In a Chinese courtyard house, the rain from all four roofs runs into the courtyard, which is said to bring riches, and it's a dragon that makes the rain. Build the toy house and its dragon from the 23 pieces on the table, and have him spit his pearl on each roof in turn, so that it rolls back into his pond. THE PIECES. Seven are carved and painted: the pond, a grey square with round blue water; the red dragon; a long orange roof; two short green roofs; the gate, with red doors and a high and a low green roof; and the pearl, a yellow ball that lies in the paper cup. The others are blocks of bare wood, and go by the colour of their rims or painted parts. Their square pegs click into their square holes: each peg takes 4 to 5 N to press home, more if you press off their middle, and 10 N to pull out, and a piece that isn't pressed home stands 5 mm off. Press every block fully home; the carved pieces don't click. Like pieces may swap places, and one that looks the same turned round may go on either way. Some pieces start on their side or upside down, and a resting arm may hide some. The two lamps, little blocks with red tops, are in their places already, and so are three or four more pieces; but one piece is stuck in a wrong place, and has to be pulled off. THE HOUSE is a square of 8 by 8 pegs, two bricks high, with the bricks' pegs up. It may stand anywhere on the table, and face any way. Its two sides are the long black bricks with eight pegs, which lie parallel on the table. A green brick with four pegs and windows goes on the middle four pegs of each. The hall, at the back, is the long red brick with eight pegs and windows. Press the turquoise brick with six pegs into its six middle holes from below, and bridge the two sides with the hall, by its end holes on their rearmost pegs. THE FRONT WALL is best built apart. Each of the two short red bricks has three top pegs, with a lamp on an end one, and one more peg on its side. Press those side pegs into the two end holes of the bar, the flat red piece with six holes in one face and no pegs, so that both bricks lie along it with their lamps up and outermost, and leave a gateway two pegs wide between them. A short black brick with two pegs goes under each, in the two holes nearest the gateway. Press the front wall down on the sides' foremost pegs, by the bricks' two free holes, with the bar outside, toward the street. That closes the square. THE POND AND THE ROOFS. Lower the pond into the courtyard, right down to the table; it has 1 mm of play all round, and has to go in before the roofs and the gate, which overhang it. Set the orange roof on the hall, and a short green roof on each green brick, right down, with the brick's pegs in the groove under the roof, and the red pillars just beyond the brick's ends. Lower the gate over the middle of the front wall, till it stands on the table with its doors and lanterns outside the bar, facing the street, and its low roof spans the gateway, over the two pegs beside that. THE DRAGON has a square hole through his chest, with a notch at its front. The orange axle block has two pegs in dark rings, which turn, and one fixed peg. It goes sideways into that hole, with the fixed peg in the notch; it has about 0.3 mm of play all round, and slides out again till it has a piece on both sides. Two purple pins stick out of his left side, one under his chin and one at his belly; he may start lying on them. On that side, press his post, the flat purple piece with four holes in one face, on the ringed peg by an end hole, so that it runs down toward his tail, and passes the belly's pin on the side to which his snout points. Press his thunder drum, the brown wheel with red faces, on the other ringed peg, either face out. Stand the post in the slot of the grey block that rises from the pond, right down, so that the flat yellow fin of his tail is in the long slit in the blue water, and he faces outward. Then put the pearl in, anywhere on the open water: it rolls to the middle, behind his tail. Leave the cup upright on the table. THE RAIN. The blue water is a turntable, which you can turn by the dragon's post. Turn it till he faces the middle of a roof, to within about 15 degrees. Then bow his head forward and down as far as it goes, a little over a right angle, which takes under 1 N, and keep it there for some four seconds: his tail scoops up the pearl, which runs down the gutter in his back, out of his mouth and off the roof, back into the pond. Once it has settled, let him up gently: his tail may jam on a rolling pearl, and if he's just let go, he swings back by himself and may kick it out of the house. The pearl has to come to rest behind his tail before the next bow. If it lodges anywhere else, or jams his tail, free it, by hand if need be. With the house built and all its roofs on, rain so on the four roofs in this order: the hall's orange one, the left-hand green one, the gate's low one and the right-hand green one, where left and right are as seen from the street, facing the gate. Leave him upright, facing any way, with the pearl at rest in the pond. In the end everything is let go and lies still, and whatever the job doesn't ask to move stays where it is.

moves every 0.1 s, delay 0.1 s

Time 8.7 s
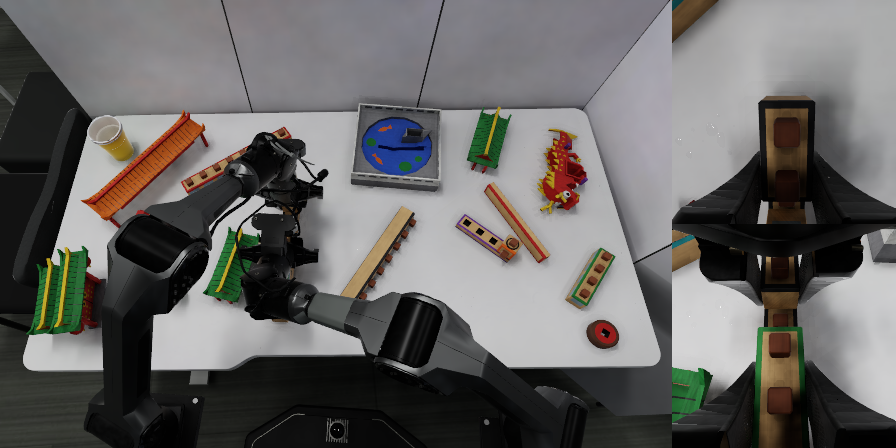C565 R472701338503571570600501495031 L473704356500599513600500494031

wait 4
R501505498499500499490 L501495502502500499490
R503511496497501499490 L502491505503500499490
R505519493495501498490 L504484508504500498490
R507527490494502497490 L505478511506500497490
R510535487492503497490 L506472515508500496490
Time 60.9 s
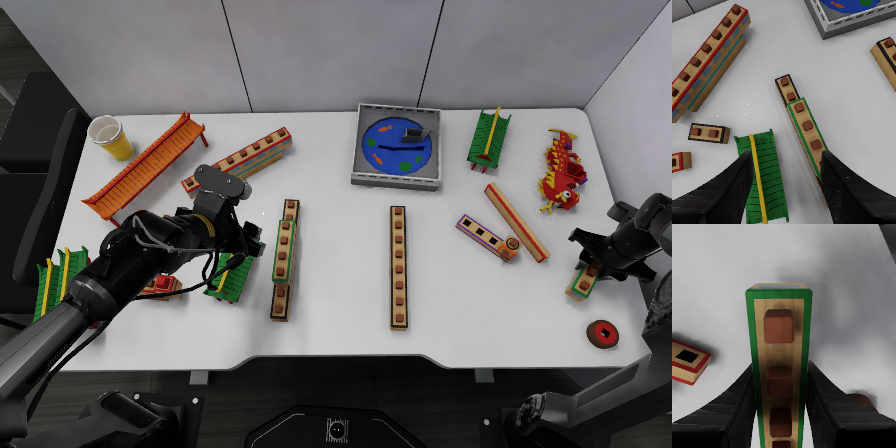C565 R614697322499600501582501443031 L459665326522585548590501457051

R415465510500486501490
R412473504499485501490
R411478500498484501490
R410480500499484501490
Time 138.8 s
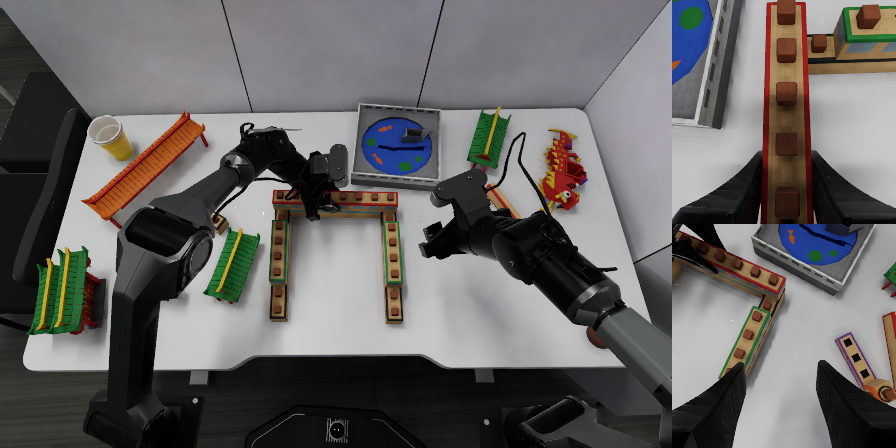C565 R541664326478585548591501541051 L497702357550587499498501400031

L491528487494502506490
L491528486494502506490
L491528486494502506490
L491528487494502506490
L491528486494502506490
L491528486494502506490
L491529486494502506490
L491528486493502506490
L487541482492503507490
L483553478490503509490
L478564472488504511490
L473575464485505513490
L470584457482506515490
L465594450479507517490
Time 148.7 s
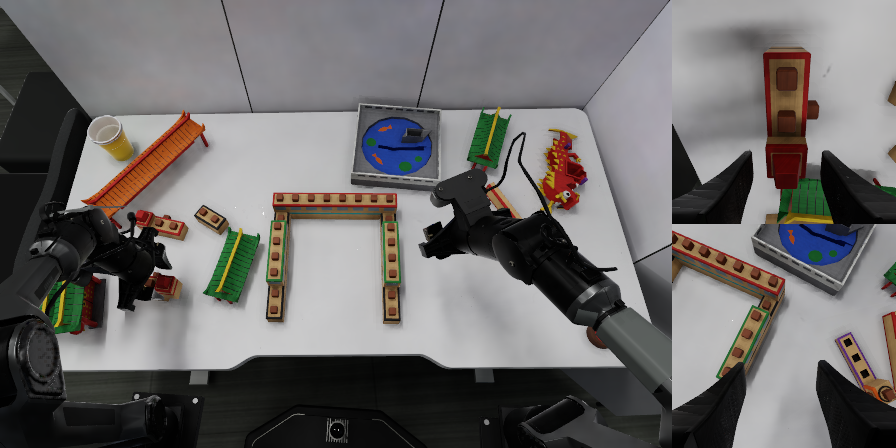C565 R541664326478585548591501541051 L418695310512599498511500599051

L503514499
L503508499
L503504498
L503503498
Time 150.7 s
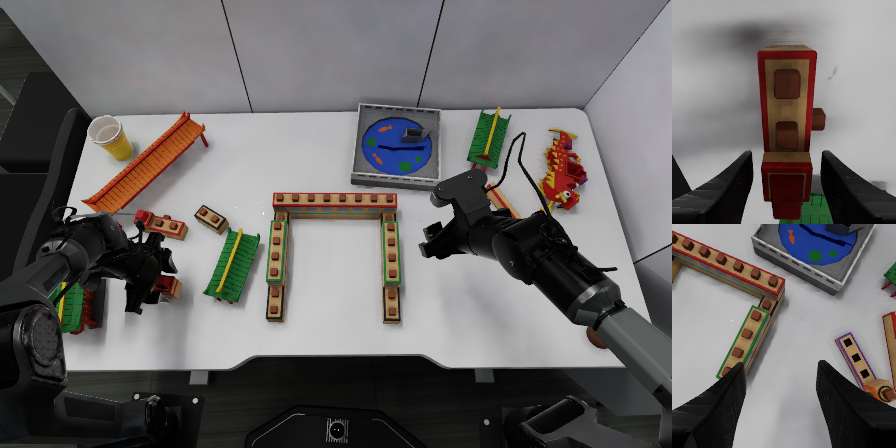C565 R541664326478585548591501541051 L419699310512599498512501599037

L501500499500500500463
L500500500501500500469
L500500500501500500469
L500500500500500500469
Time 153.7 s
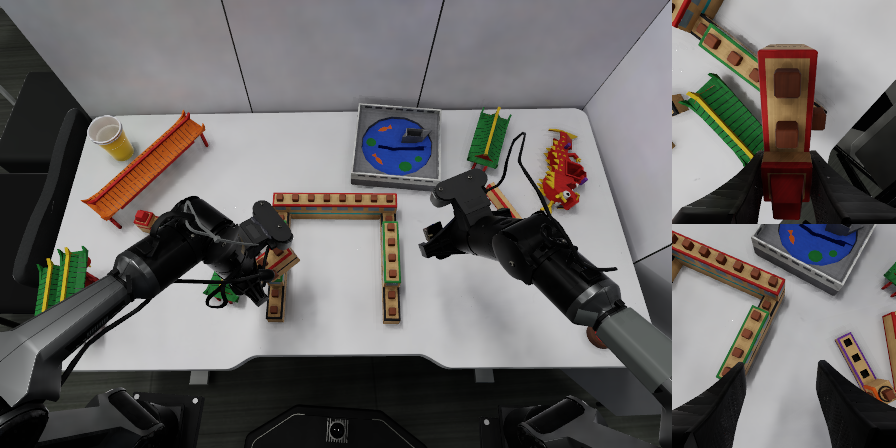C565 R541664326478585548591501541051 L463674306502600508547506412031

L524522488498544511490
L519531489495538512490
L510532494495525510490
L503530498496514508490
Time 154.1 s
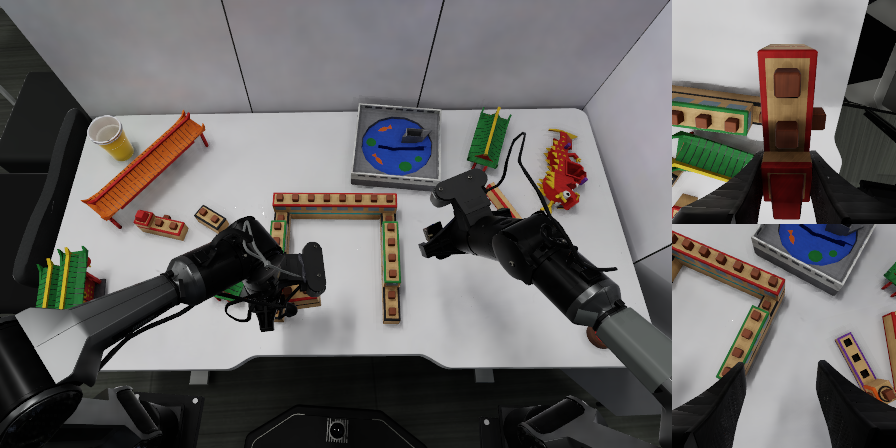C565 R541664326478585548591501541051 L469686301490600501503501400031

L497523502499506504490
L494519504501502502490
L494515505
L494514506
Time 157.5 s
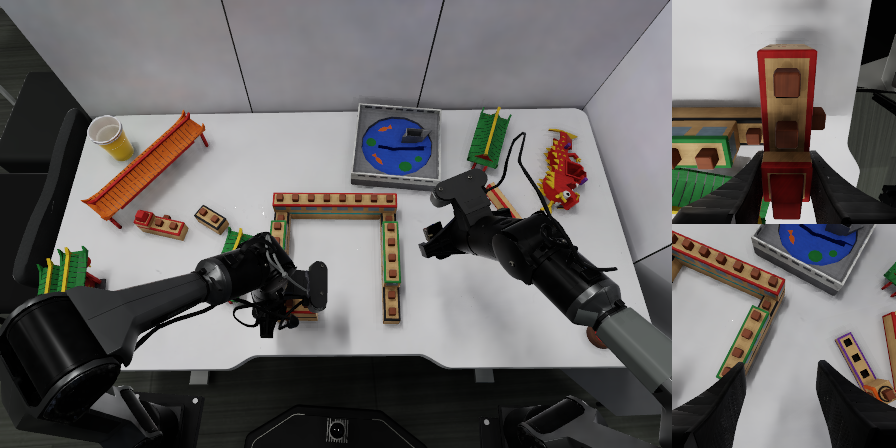C565 R541664326478585548591501541051 L467695302489599501498501400031

hold
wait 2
L499501500
L498503500500500499490
L498504500
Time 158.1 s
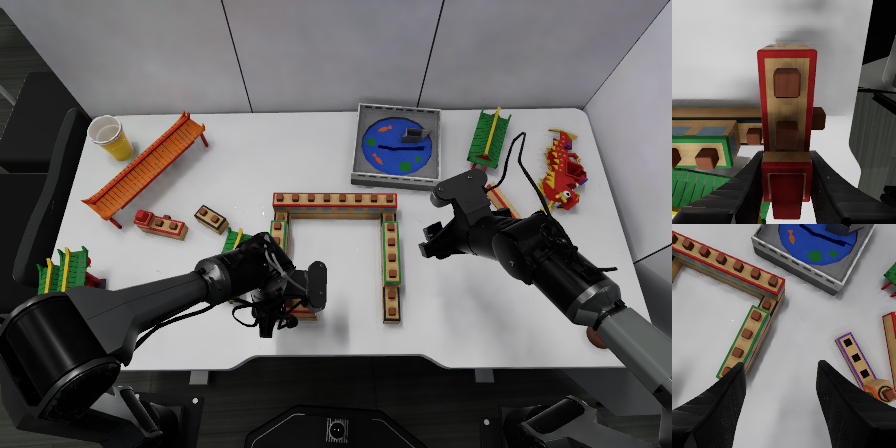C565 R541664326478585548591501541051 L467695302489599501498501400031

L499504500
L499505498499499500490
L498507496
L498506496
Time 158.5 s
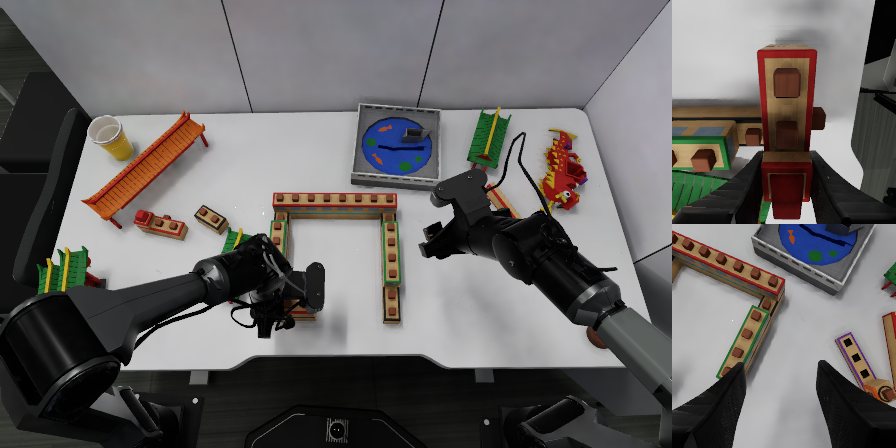C565 R541664326478585548591501541051 L466696302489599501498501400031

L498504497
L499503497
L499502498
L499502498
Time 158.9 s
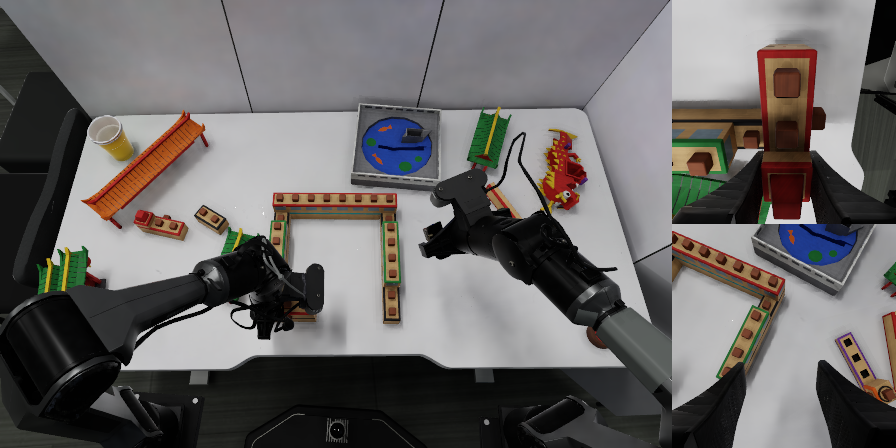C565 R541664326478585548591501541051 L466697302490599501498501400031

L498502497
L499502497
L499502497
L498501497
L498501498
L498502497
L499502498
L499502498
L499501497
L498501497
L499501498
L499501498
L499501498
L499501498
L499501498
L499501498
L499501498
L499501498
L500501498
L499501498
L497509495497500502490
L494517492496500503490
L493518491496500503490
L492517489495499504490
L492514489495499504490
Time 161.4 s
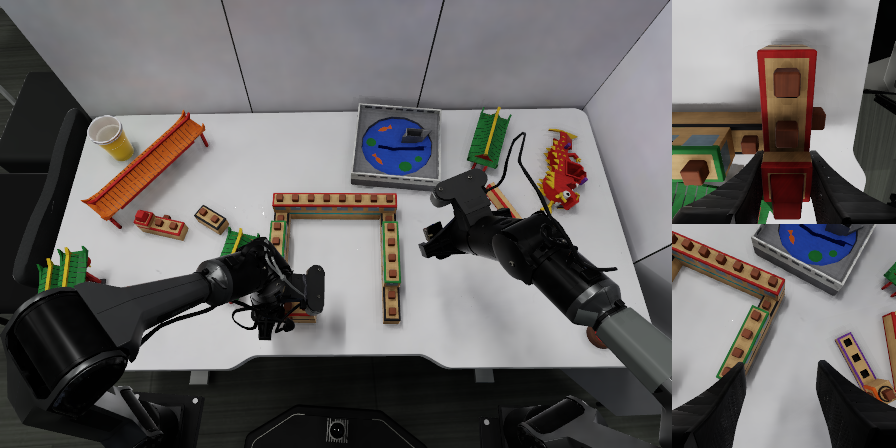C565 R541664326478585548591501541051 L466699302489599501498501400031

L492513490495500504490
L492513490495500504490
L492513490495499504490
L492513489495499504490
L491514489495499504490
L491514489495500504490
L492513490495500504490
L496506495498500502521
L500500500500500500521
L498501498499500501517
L501498501
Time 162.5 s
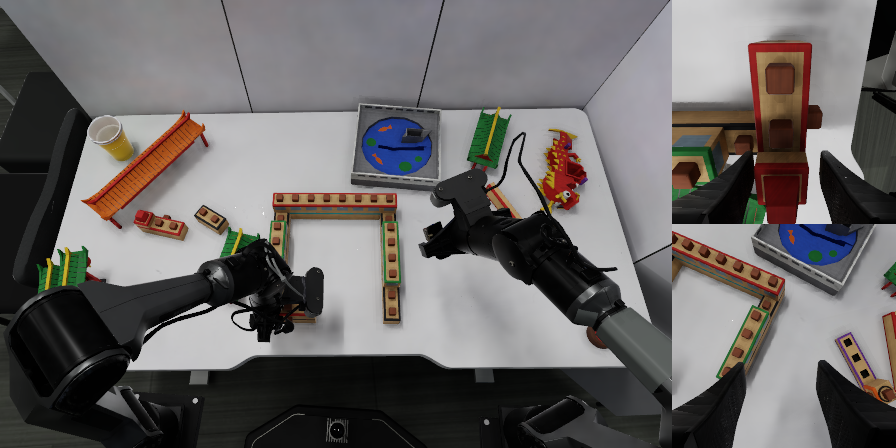C565 R541664326478585548591501541051 L465700301488599500498500400051

L502490501
L504482501
L503466505
L503453508501500499500
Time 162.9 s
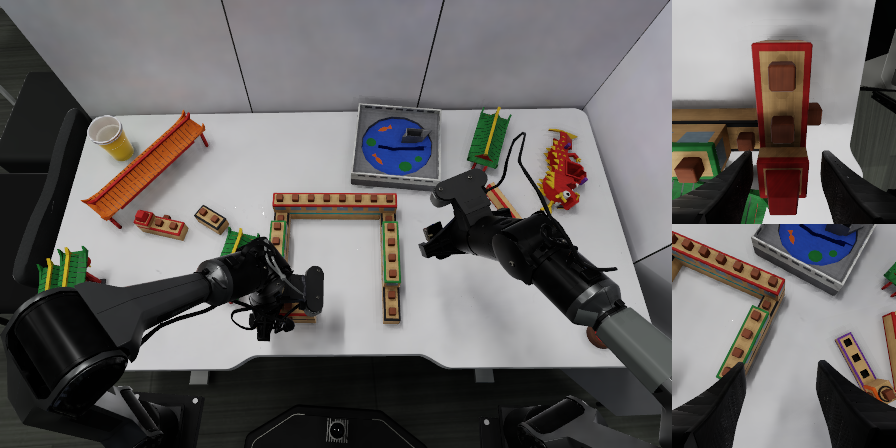C565 R541664326478585548591501541051 L466696302488599500498500400051

L488454520501502498500
L474460531501504498500
L455477541500506499500
L445489546500508500500
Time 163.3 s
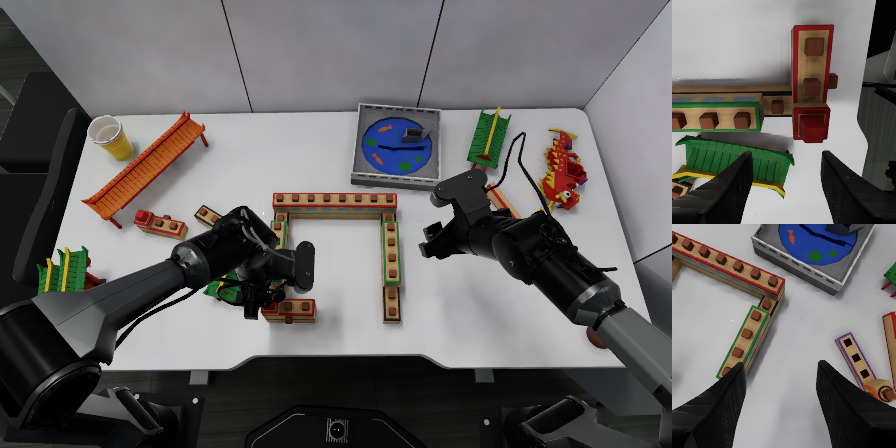C565 R541664326478585548591501541051 L456684313489599501495501400051

L439499548500508500500
L438504549501509500500
L439511551501510501500
L439514552502510501500
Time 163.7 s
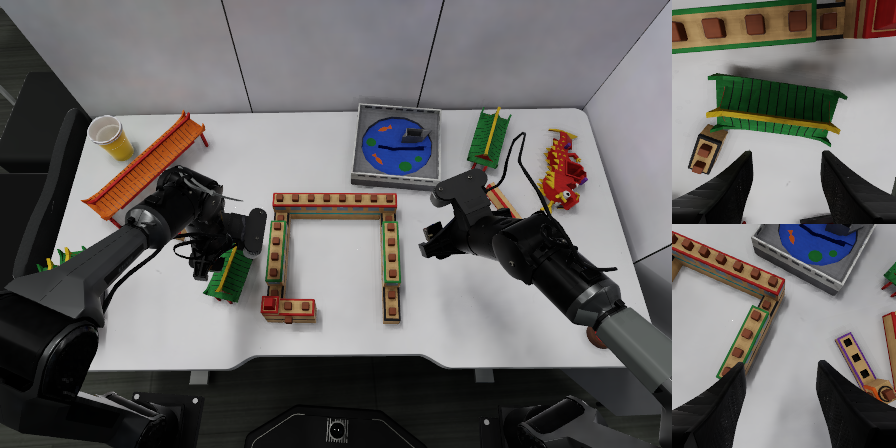C565 R541664326478585548591501541051 L435687328489599500488499401051

L440517550502510501500
L439520547502509502500
L448522538502508502500
L455523530502507502500
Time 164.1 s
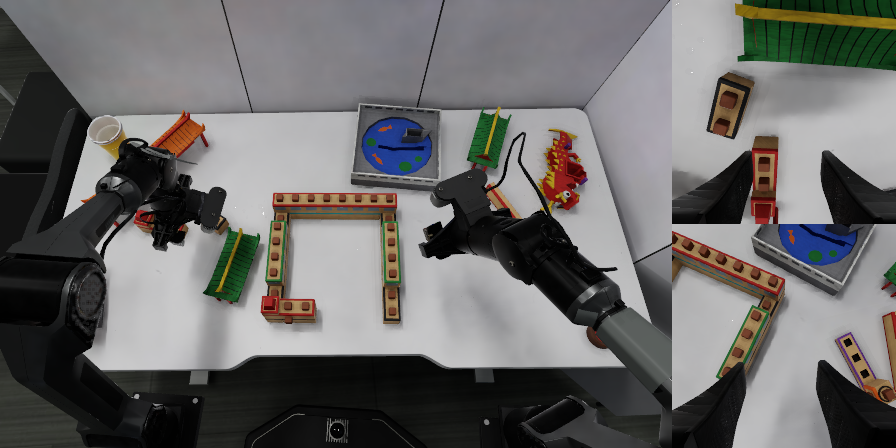C565 R541664326478585548591501541051 L417695342489599501480499402051

L471519519502505501500
L482515513502504501500
L492507509502502501500
L496502507
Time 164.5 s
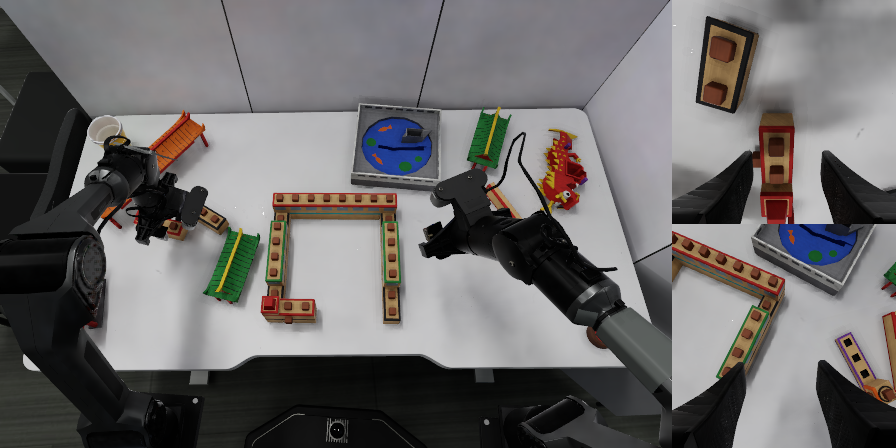C565 R541664326478585548591501541051 L411700344489599501478499403051

L498498505
L498497505
L498498505
L498497505
L498497505
L498497505
L498497505
L498498505
L498498504
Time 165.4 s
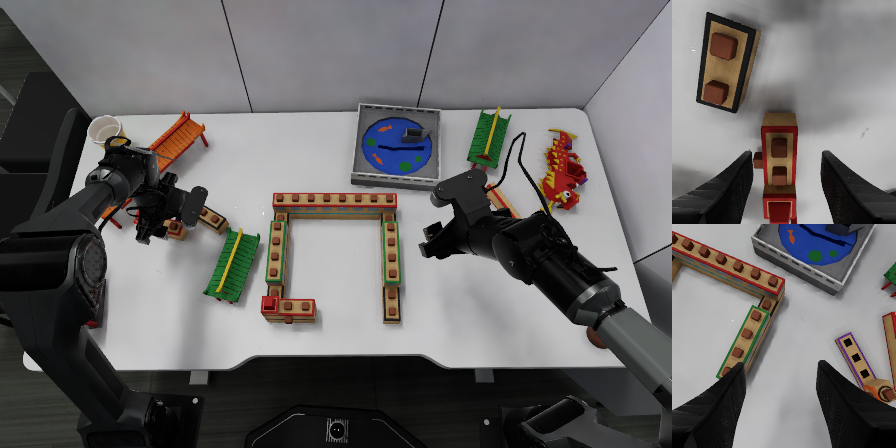C565 R541664326478585548591501541051 L411700345488599502477500403051

L499499502
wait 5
L499507503
L498514504
L497522504
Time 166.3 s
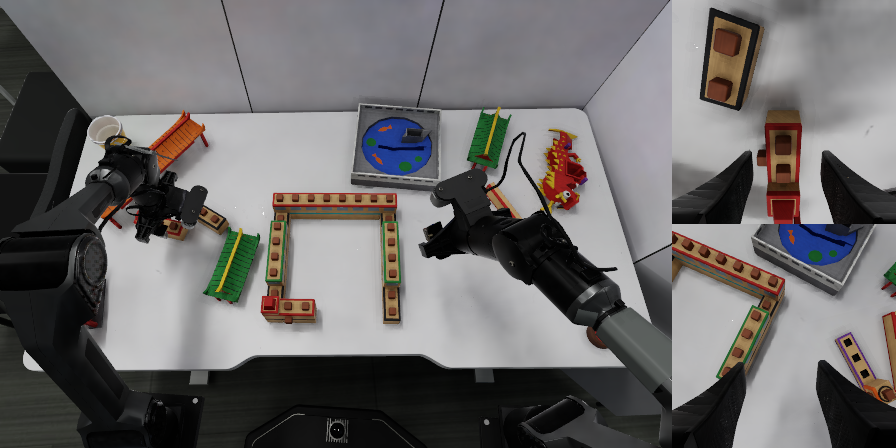C565 R541664326478585548591501541051 L411701346488599503477500403051

L497525503501500500500
L497524501
L498522498
L499515496
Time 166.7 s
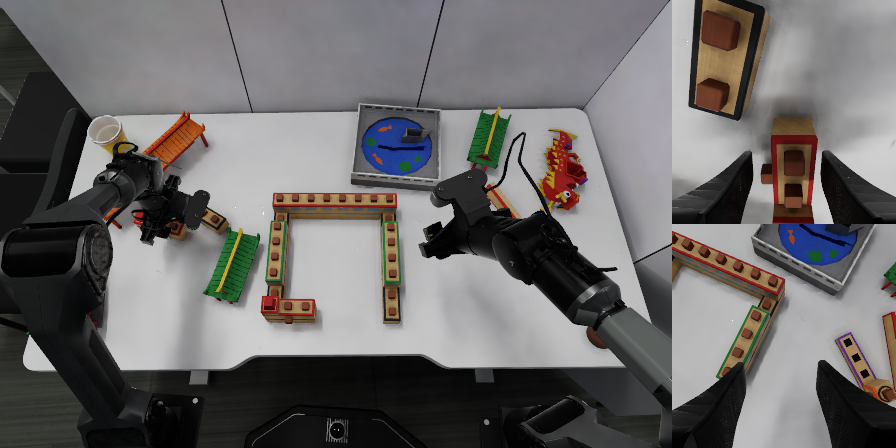C565 R541664326478585548591501541051 L410708348488599505476502403051

L500509495
L500505495
L500503495
L500503495
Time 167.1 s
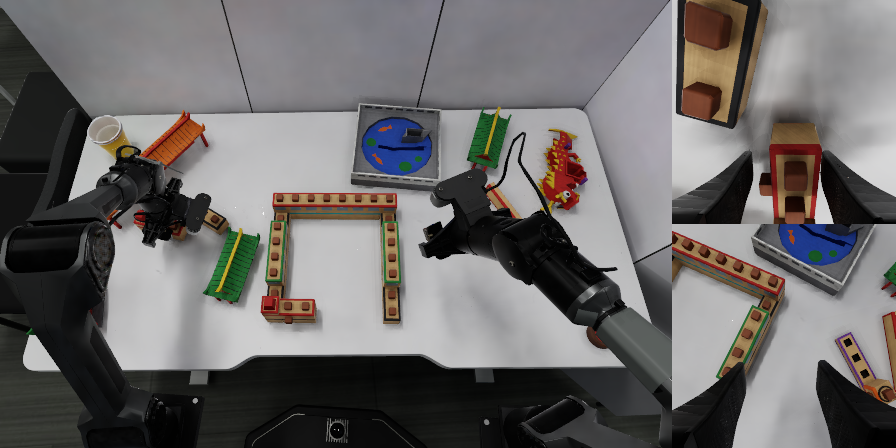C565 R541664326478585548591501541051 L409710348488599505475502403051

L500503495
L500503495
L500503495
L501503495
L501503495
L501502497
L501502498
L501502498
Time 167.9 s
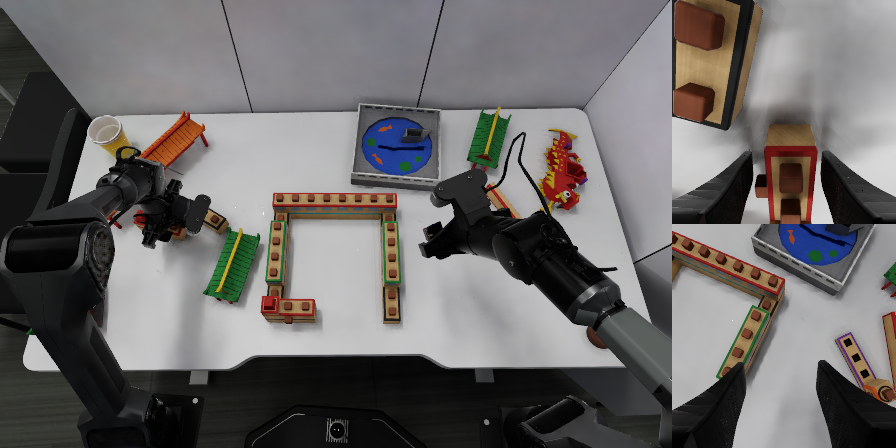C565 R541664326478585548591501541051 L410710347488599504476501403051

L501501498
L501501498
L501501498
L500501498
hold
L501501498
L501501498
hold
L501501498
L501501498
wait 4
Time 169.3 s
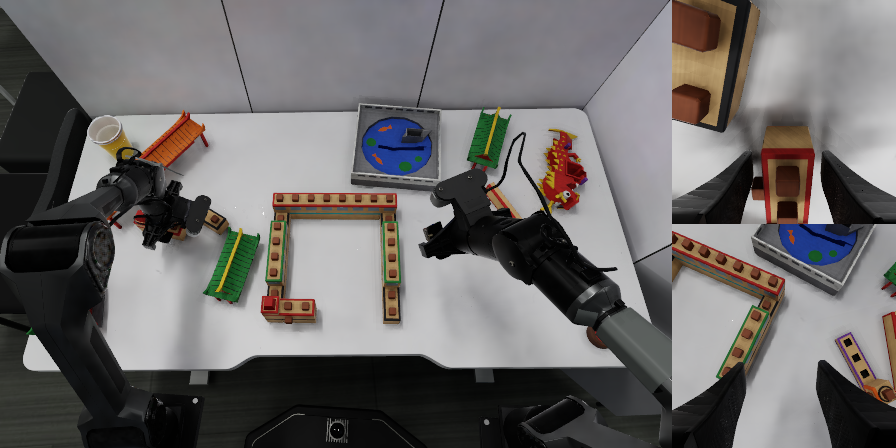C565 R541664326478585548591501541051 L410711347488599504476501403051

L500500500500500500460
L500500500500500500460
L500500500500500500463
L500500500500500500469
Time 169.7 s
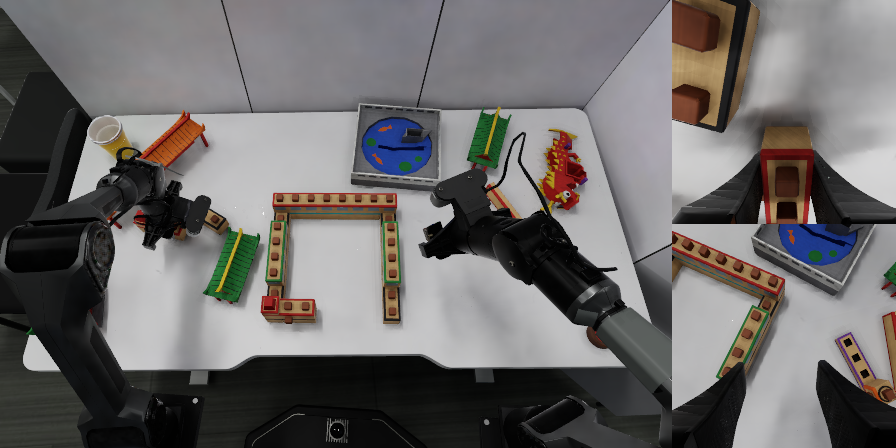C565 R541664326478585548591501541051 L410711347488599504477501403031

L500500500500500500469
L500500500500500500469
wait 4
L501489501
L502479501500501501490
L520458506501509501490
L537440511501516501490
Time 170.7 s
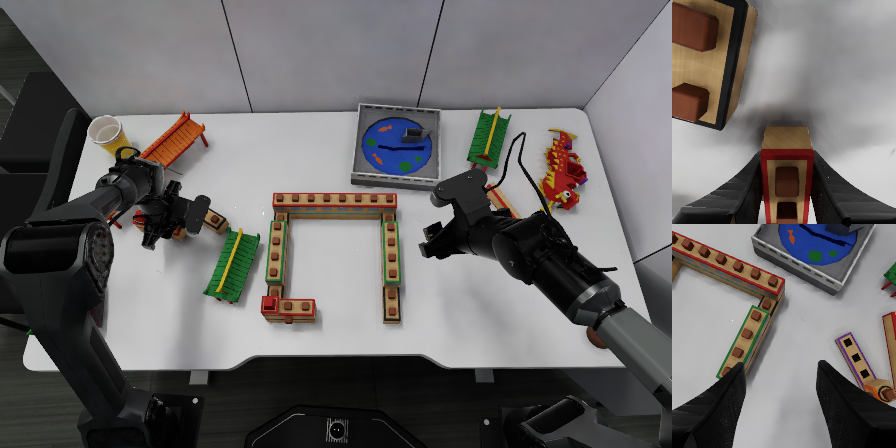C565 R541664326478585548591501541051 L410707347488599503476500403031

L552443513501523500490
L558455512501525500490
L545483507500519499490
L531502504500513499490
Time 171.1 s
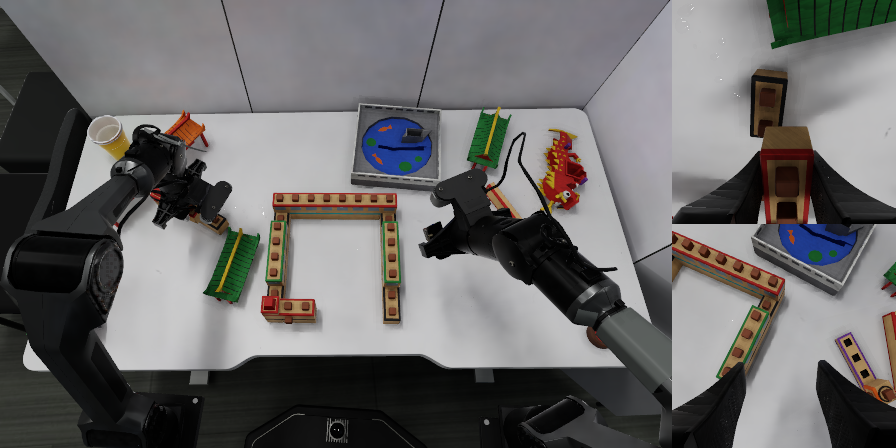C565 R541664326478585548591501541051 L428694351488599507452501412031

L516511503500507499490
L507515503500504499490
L504510503
L503504502
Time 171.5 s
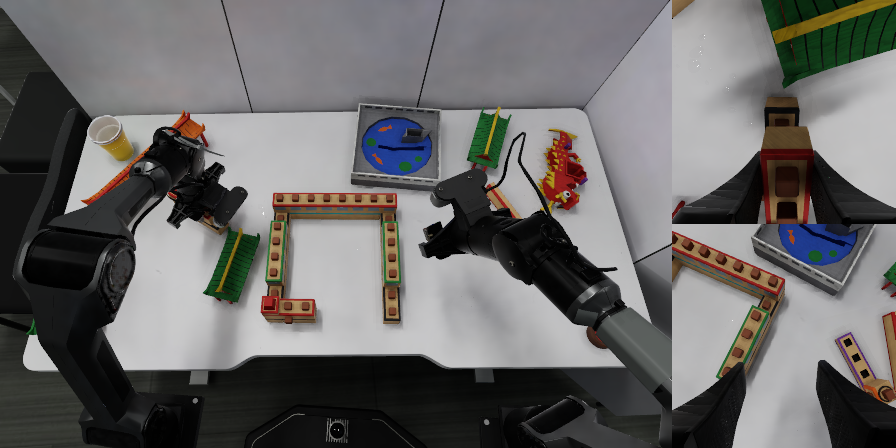C565 R541664326478585548591501541051 L430698351488599507448500414031

L503500502
L502499502
L502499502
L502499501
L502499501
L502499502
L502499502
L502499502
L503499502
L502498502
L502499502
L502499501
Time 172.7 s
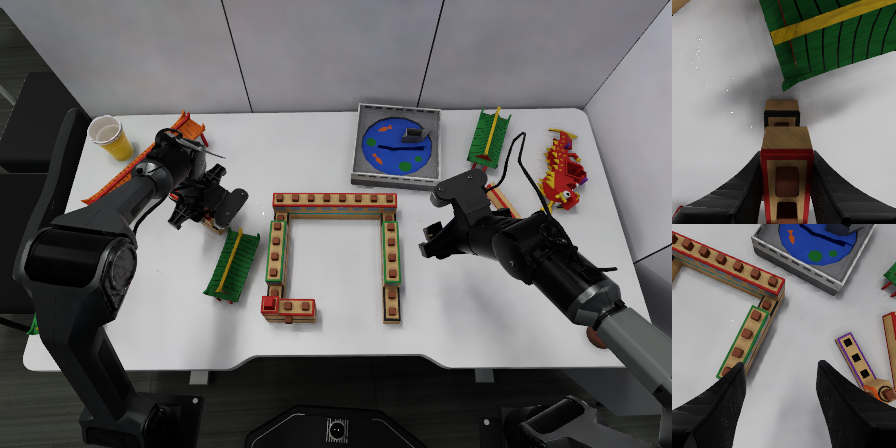C565 R541664326478585548591501541051 L431698351488599507447500415031

L502498502
L502498501
L502499501
L502499501
L502499501
L502498501
L502498501
L502499501
L502499501
L502499501
L502499501
L503500502
L504501502
L504503502
L503504502
L502504502
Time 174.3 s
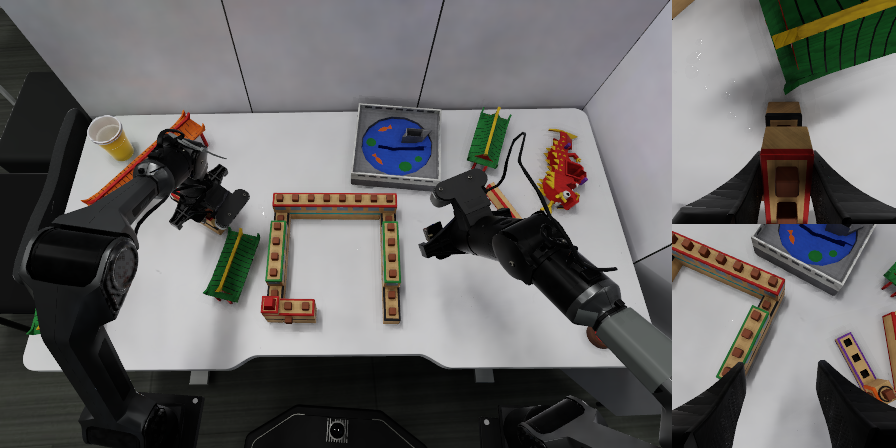C565 R541664326478585548591501541051 L431699351489599507447500415031

L502504501
L501508497499499499490
L501512492497499499490
L501510493497499500490
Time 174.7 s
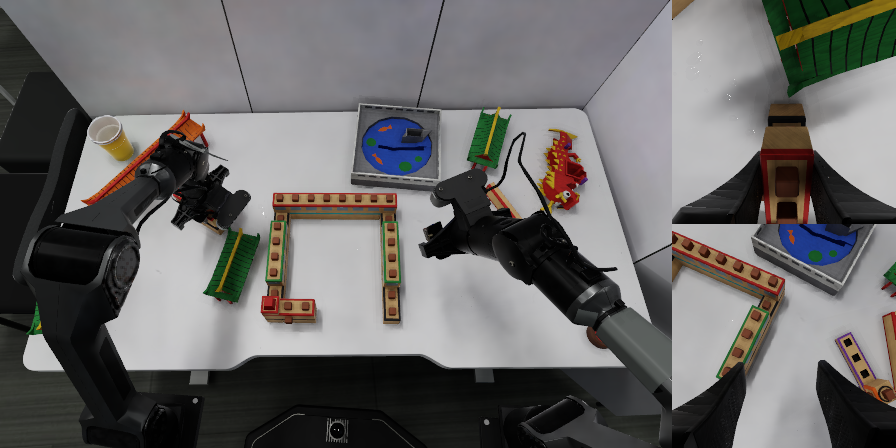C565 R541664326478585548591501541051 L432701351489599507446500416031

L500506495
L500504496
L500504496
L500504496
L500504496
L500504496
L500504496
L500504497
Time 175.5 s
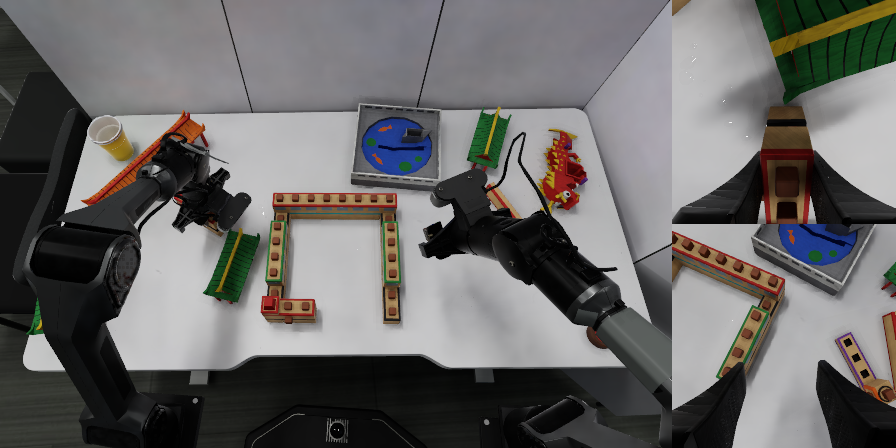C565 R541664326478585548591501541051 L432701351489599506447500415031

L500503497
L500515489496500500490
L499528481493499500490
L499531477491499500490
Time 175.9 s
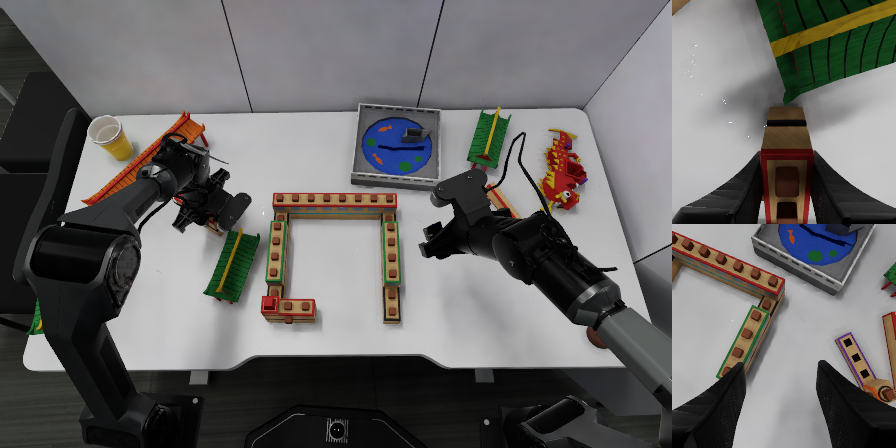C565 R541664326478585548591501541051 L432702351489599507447500415031

L499532474489498500490
L499529476489498500490
L499529476489498501490
L499529476489498501490
L499528476489498500490
L499522482492499500490
L500515488495499500490
L500516488495499500490
L499516486494499500490
L499516486494499500490
L499517486494499500490
L499517486494499500490
L499516486493499500490
L499517486493499500490
L499517486494499500490
L500516487494499500490
R507496503500503500500 L500508493497499500521
R515492506500506500500 L499500499500500500521
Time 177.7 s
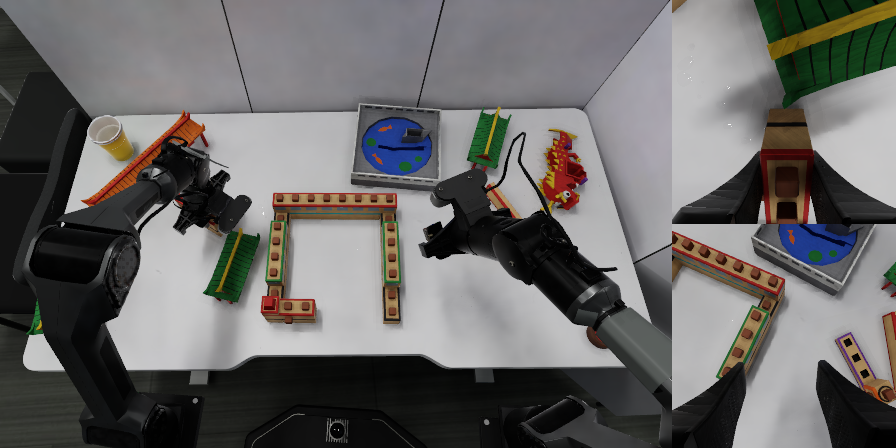C565 R542663326478585548591501541051 L432703350490599508447501415034

R539490514500514500500 L500500499500500500517
R560490519500521500500 L501494505
R576494518500526500500 L502484505
R582498514500528501500 L502476504
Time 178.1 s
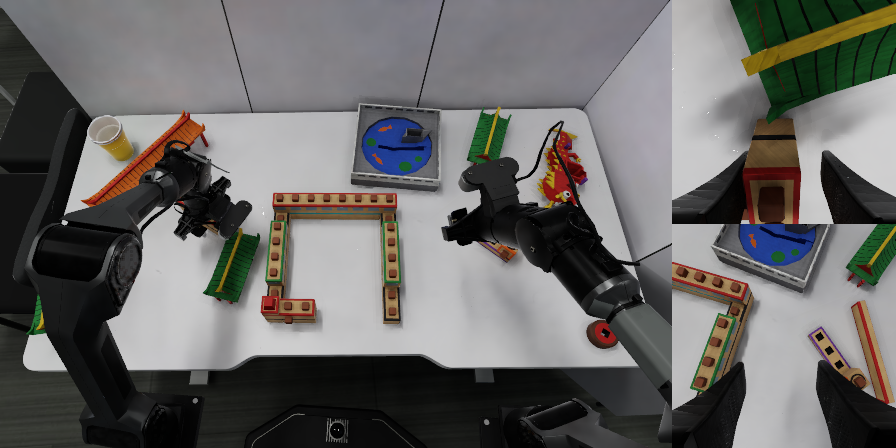C565 R562661332491585552599501516051 L432705348489599505447498415051

R574501507500525501500 L502466504503495499500
R564503501500522500500 L502458506504489499500
R543505499500515500500 L501459507506475498500
R528506498500510500500 L500463507507464497500
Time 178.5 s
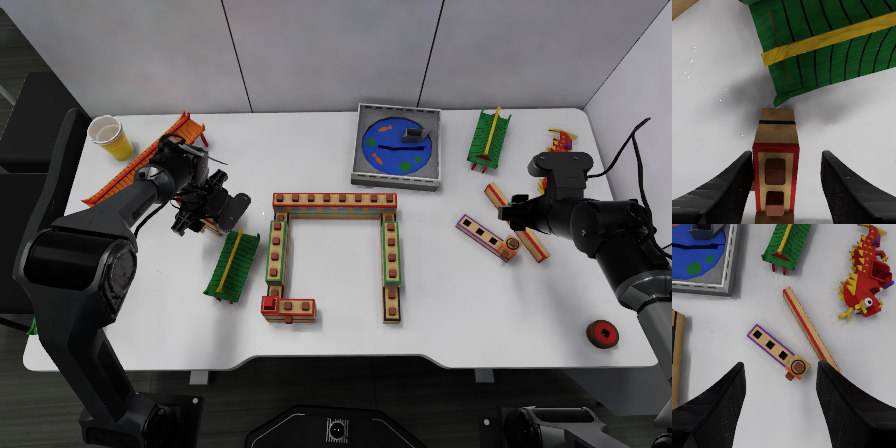C565 R581662333502585552600501494051 L432697348489599506456500410051

R514504499501505500500 L498469507508455496500
R507502500 L496472508508452495500
R503501500 L495475508509450494500
L495476508509449494500
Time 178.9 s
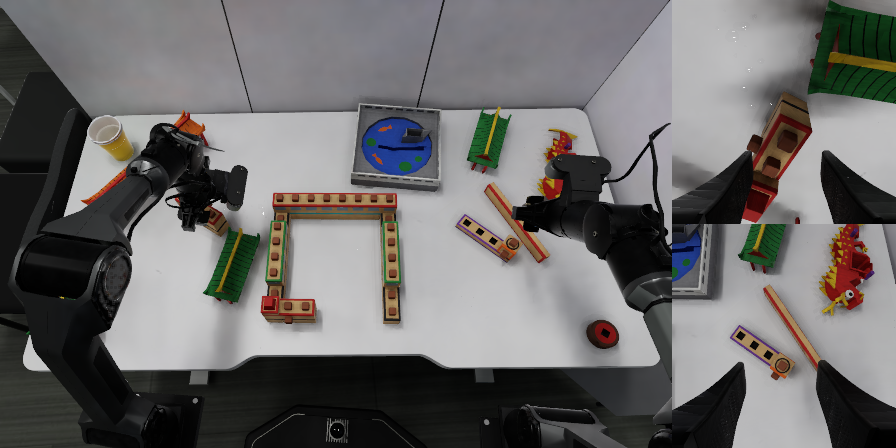C565 R584663332504585552600501490051 L431691349489599507505507400051

L493477509509449495500
L493478509509449495500
L492479508509449495500
L492480508509449494500
